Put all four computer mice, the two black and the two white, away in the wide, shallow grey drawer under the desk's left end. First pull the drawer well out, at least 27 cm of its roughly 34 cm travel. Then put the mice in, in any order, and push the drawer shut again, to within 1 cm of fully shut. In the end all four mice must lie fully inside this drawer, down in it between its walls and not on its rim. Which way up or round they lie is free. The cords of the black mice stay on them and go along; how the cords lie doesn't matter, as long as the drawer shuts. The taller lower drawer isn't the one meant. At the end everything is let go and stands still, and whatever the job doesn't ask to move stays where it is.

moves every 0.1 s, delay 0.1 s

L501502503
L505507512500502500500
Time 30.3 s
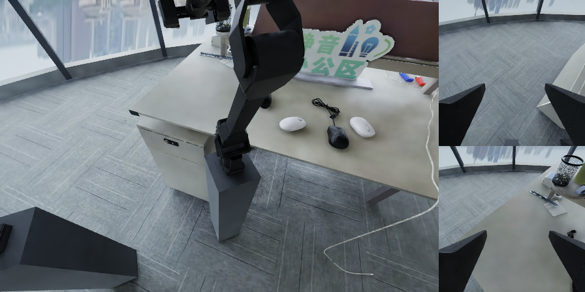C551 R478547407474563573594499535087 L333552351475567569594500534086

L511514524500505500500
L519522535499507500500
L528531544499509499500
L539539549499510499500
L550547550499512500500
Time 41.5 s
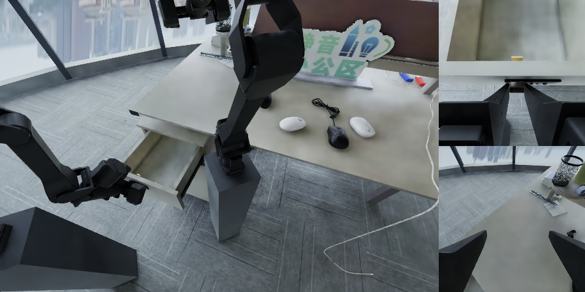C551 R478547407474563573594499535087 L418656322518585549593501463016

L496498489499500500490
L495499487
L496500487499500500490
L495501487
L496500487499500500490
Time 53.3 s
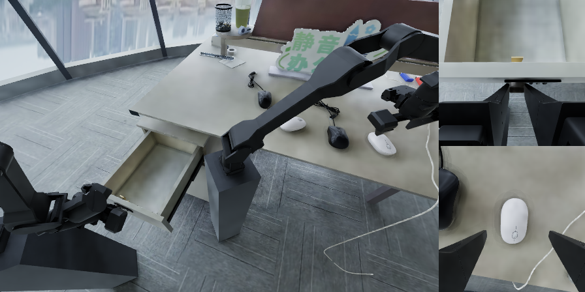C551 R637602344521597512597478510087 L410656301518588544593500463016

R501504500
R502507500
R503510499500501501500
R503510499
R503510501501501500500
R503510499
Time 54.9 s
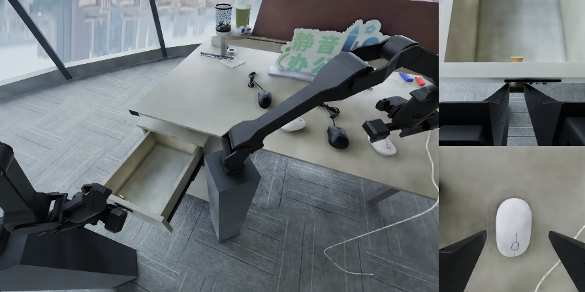C551 R639611344521597513597478507087 L410656301518588544593500463016

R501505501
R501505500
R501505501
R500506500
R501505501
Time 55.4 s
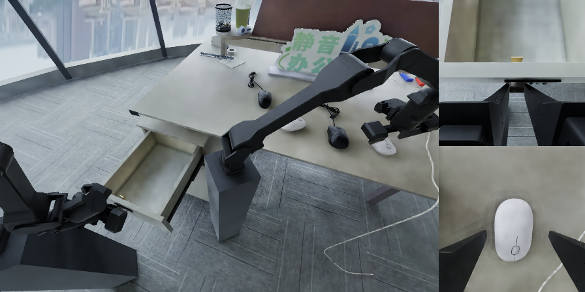C551 R640614345521597513597478507087 L410656301518588544593500463016

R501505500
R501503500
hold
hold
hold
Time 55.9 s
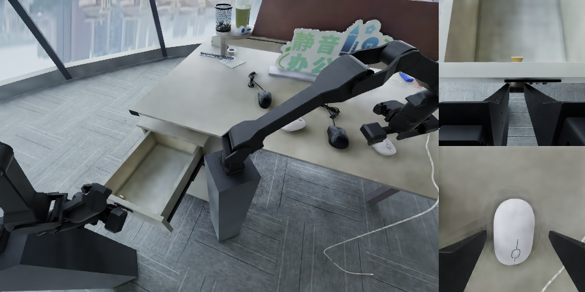C551 R640615345521597513597478507087 L410656301518588544593500463016

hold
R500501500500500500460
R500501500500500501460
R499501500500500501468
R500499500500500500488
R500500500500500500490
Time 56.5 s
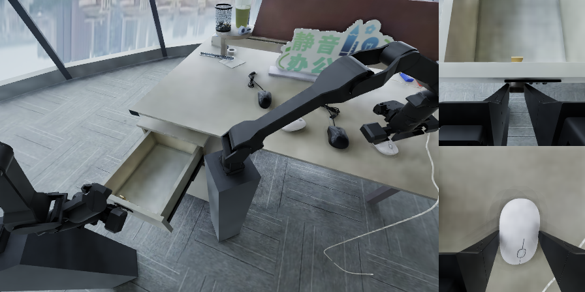C551 R640615345521597513597478507050 L410656301518588544593500463016

R500500500500500500490
R500500500500500500490
R494479498
R489458495
R483448502500498499490
R478451510500497500490
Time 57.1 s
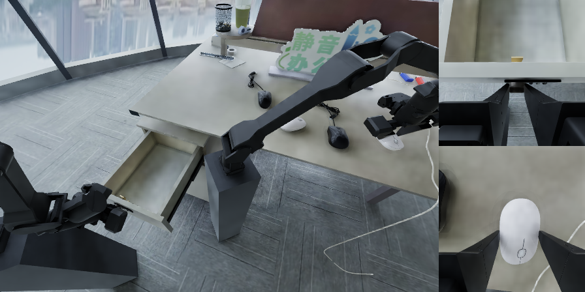C551 R637605344521597513597478507049 L410656301518588544593500463016

R473457518500495500490
R471460522500494500490
R482476513500497500490
R494492504
hold
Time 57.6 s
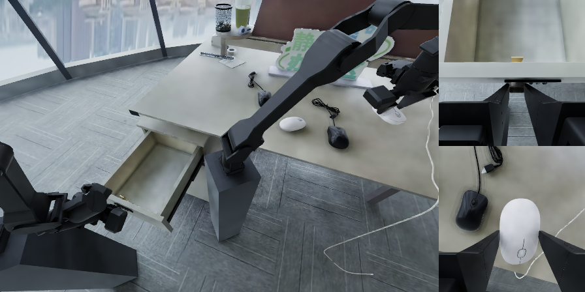C551 R627587351520597514597478514049 L410656301518588544593500463016

hold
hold
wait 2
R500500502
R498502508500498500490
R494502517500496501490
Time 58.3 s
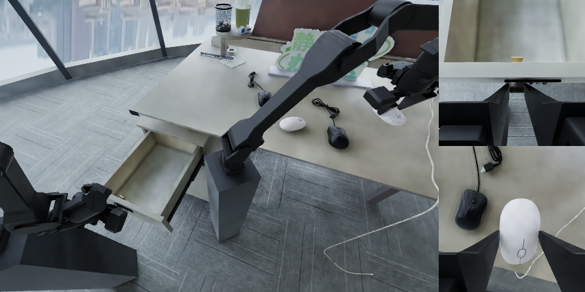C551 R627587351520597514597478514049 L410656301518588544593500463016

R489502527500493501490
R484502535500492501490
R479503543500490502490
R473505549500488502490
R467505553500486502490
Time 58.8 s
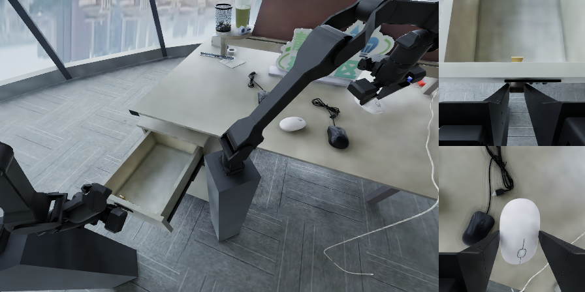C551 R620589368516597516594480527049 L410656301518588544593500463016

R461506557500484503490
R453506560499483503490
R445506560499482503490
R437507559499481503490
R431507556498480502490
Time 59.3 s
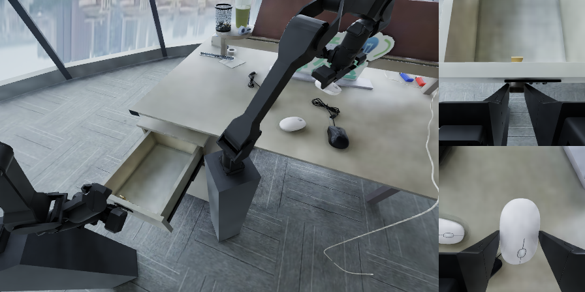C551 R597592397506598518583485554049 L410656301518588544593500463016

R423509553498479503490
R415509548497477503490
R409509540497476503490
R404509532497476502490
R399510522496476502490
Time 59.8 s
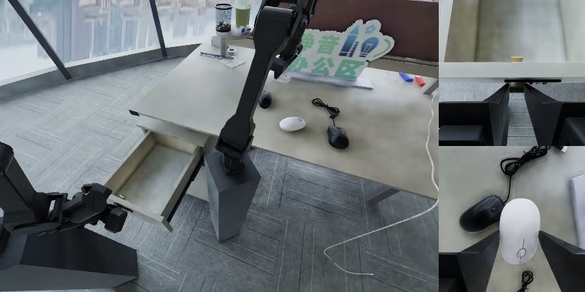C551 R556596420495599514557491582049 L410656301518588544593500463016

R397509513496475502490
R398509502496474501490
R398509491496474501490
R400508481496475501490
R404509471496475501490
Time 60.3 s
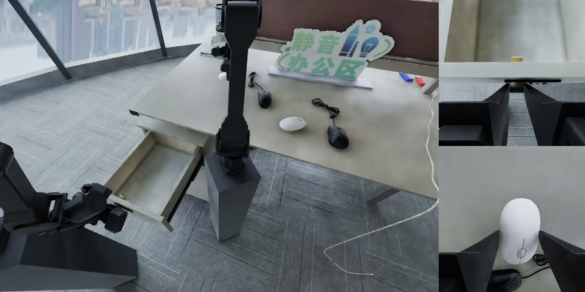C551 R505601423489599503516499599049 L410656301518588544593500463016

R410509463496474500490
R416509454496474499490
R423509447496475499490
R432509441496476499490
R441509437496476498490
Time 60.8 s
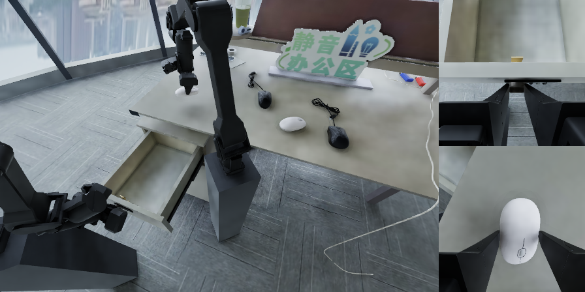C551 R463605401491599491471506596049 L410656301518588544593500463016

R449508434497476498490
R458507433497477498490
R467508434497478497490
R474506436498479497490
R481507437498480497490
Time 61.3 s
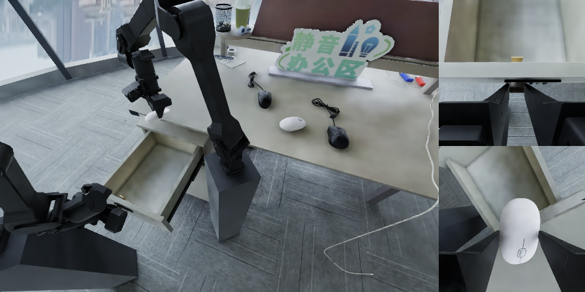C551 R441609369500599484436513576049 L410656301518588544593500463016

R488506441499482498490
R493505445499483498490
R497504450499484498490
R500504455499486497490
R502504461499487498490
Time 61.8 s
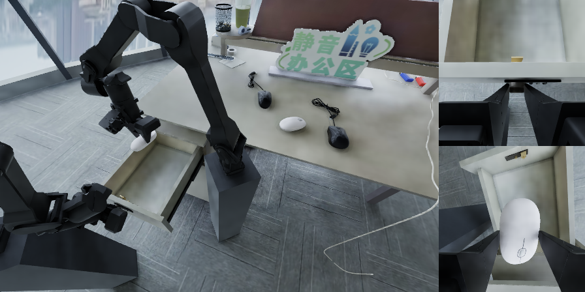C551 R436612341509598484417517553049 L410656301518588544593500463016

R504504467499489498490
R504503473500491499490
R504502479500493499490
R504501485500495499490
R503501492500497499490
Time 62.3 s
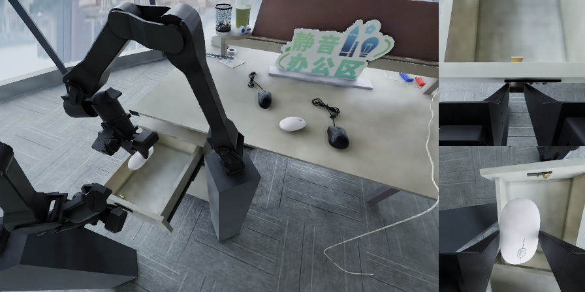C551 R438613327515598485410519538049 L410656301518588544593500463016

R501500497
hold
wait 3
R498504500
R494517499
R491534498
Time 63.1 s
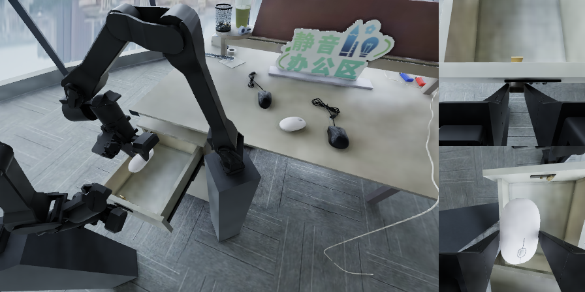C551 R438615326516598485409520537049 L410656301518588544593500463016

R490549497
R492560496
R496567495
R500570494
R505567493
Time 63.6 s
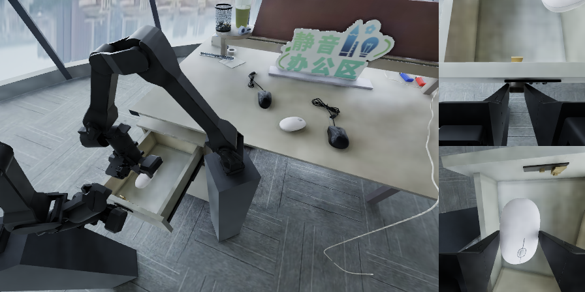C551 R435642324516598485409520537049 L410656301518588544593500463016

R511561494
R514551494
R513539495
R508523497
R503509499
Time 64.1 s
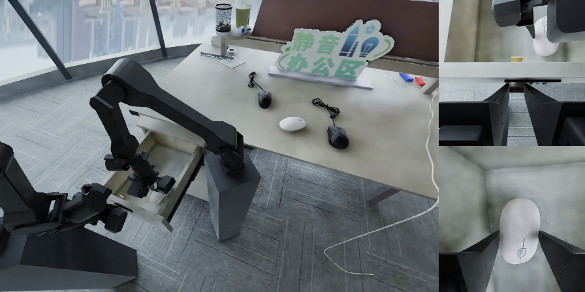C551 R440668322515598486409519537049 L410656301518588544593500463016

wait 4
R501502500
R501504500
R500505500
R500500500
R500500500
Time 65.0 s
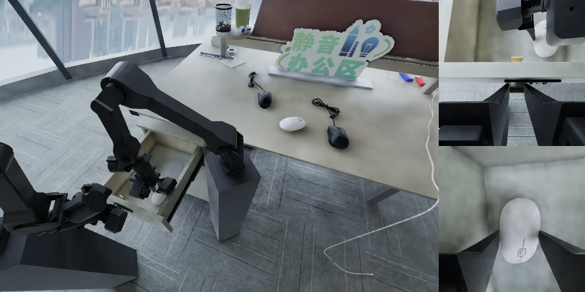C551 R441669321515598485409520537049 L410656301518588544593500463016

R502501500
R501499500
R501499501
hold
R501500500500500500523
R500500500500500500523
R500499500500500500516
hold
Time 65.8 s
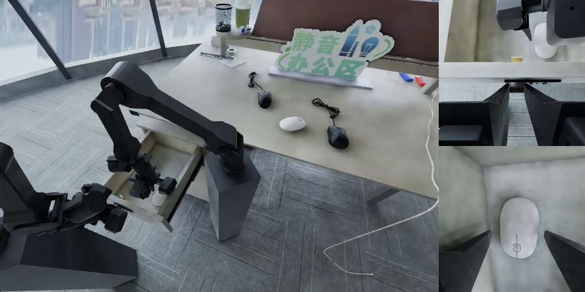C551 R441669322515598485409520537073 L410656301518588544593500463016

hold
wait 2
R501479501
R500457502
R501446505
R504446507
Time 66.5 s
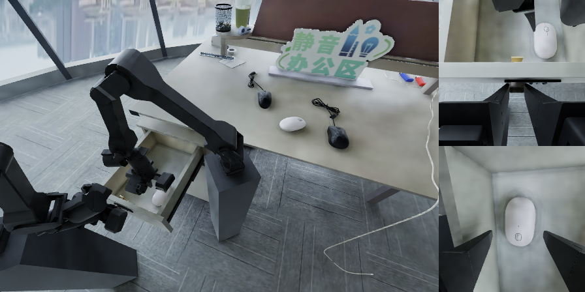C551 R440658322515598485409519537071 L410656301518588544593500463016

R505448512500500500505
R507449516500500500505
R509450520500500500506
R510451522
R510452524500500500505
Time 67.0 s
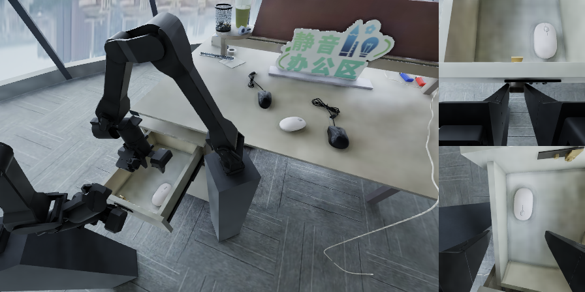C551 R443632329515598485409520537077 L410656301518588544593500463016

R510452523
R509452523500500500505
R511452522
R509451523500500500505
R510451523
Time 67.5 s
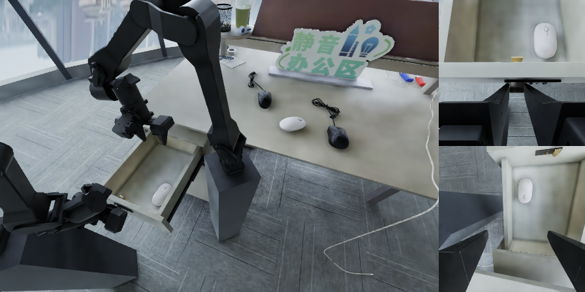C551 R448608341515598484409520537083 L410656301518588544593500463016

R506471514
R502491505
hold
hold
hold
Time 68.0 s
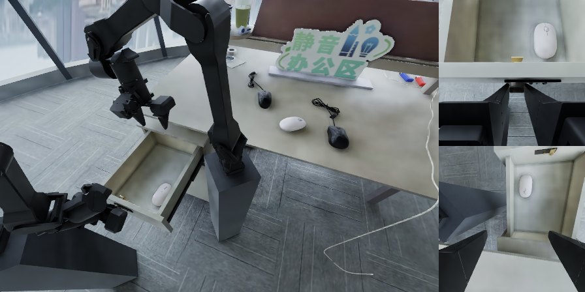C551 R449598346515598484409520537085 L410656301518588544593500463016

hold
R500500501
R501500505500503500500
R501499512501506501500
R503500519501509500500
R504499525501512500500
R507500531501515500500
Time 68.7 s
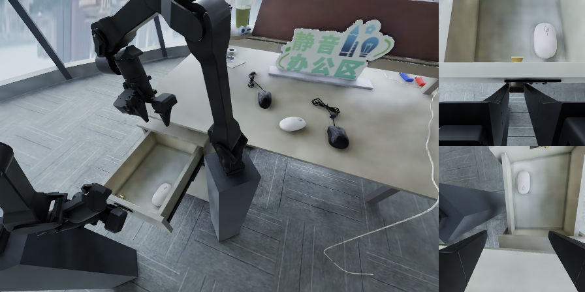C551 R450598351514598483413520545085 L410656301518588544593500463016

R510500536502518501500
R514500540502520500500
R519499543502523500500
R524500546502525500500
R530500549502526500500
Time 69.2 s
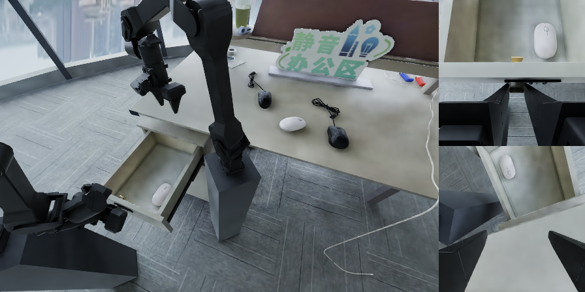C551 R458598370508598483434518573085 L410656301518588544593500463016

R538500550502527500500
R545500550502529500500
R552500548502531500500
R559501544502532499500
R567501540502532499500
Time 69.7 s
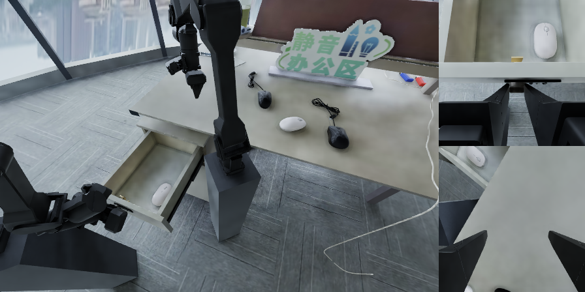C551 R479599394500599484477516596085 L410656301518588544593500463016

R572501534503533499500
R578501528503533499500
R582501520502533498500
R586502511502534498500
R588502502502534498500
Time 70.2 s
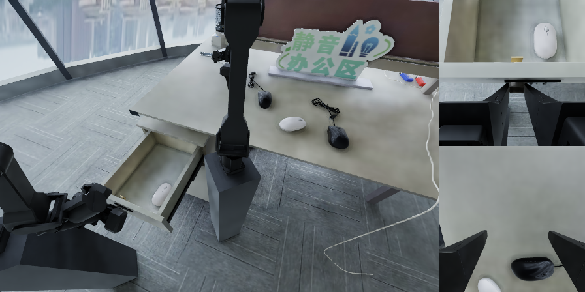C551 R517600408495599489534512593085 L410656301518588544593500463016

R588501494502533498500
R587501485501533498500
R584501476501532498500
R580502468501531499500
R575503462501530498500
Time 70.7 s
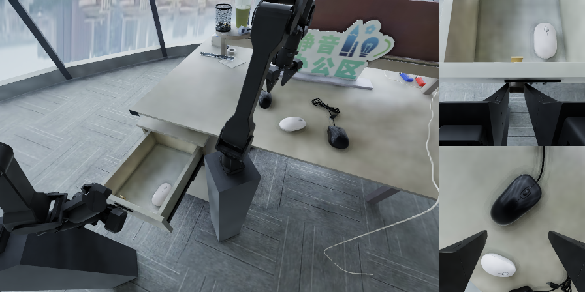C551 R560601401494600495580508559085 L410656301518588544593500463016

R569503457501529498500
R562502453500527498500
R556502451500525498500
R548501451500523498500
R541502452501521499500
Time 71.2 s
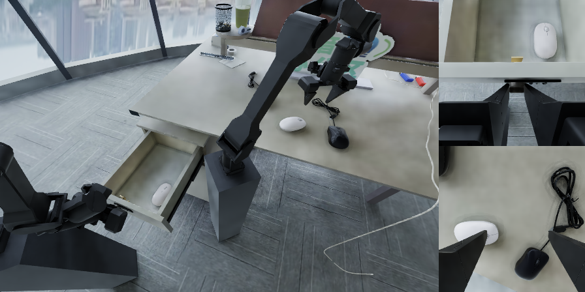C551 R592602378495600498599505515085 L410656301518588544593500463016

R534501455501519499500
R528502459500517499500
R522501465500514499500
R516501471500511499500
R511500478500508499500
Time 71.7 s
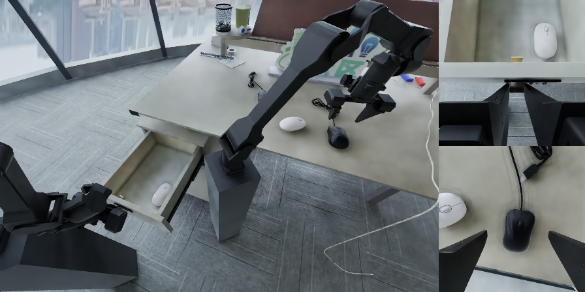C551 R606603358496600499599503486085 L410656301518588544593500463016

R506500488500504499500
R503500496
hold
hold
hold
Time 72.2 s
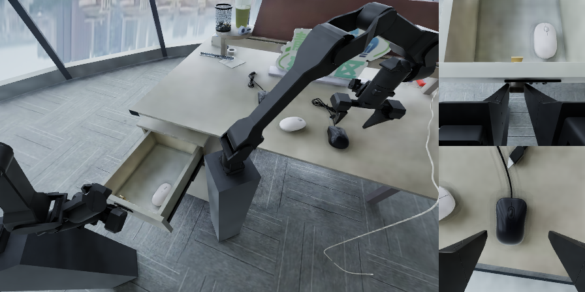C551 R608604353497600499598502480085 L410656301518588544593500463016

hold
R499503500
R497507499500501500500
R496510499500502501500
R496509499
R496509498500502500500
R496509499
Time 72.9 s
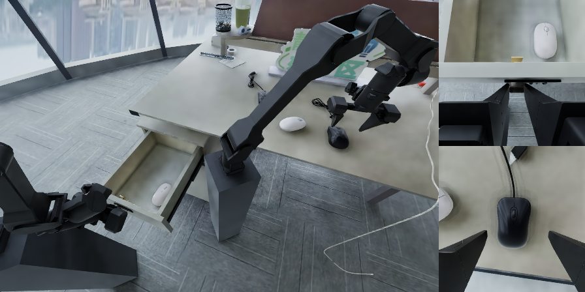C551 R607607353497600499598503478085 L410656301518588544593500463016

R496509499500502500500
R496508499
R498508498
R499507500
R499506500
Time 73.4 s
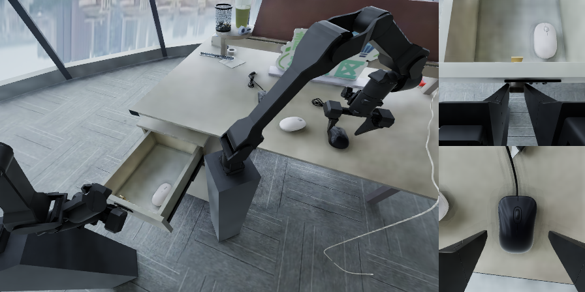C551 R605611352497600500597503476085 L410656301518588544593500463016

R500506500
R500506500
R500505500
R499506499
R499506499
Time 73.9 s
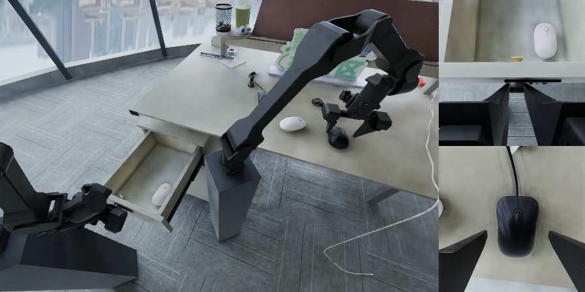C551 R605614352497600500597502476085 L410656301518588544593500463016

R500505500
R500505500
R499505500
R499505500
R499505499
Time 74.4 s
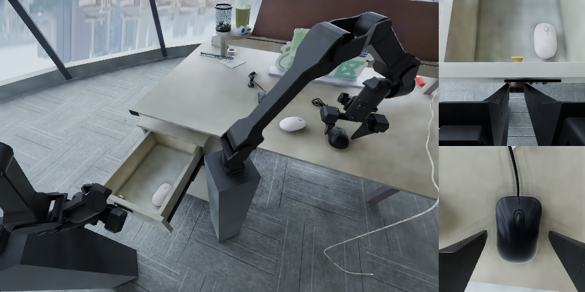C551 R605616352497600500597502476085 L410656301518588544593500463016

R500506500
R500505500
R500503500
hold
hold
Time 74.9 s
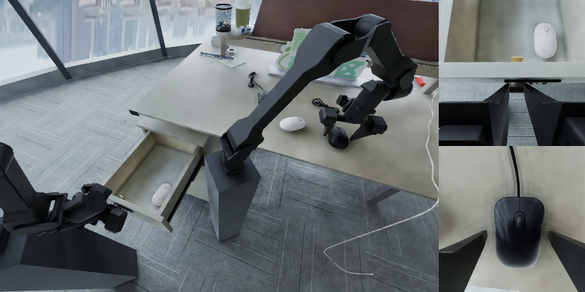C551 R605618352497600500597503476085 L410656301518588544593500463016

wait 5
R500500500500501500460
R500500499500501500460
R500500500500500500468
R499500499500500500485
R500500500500500500485
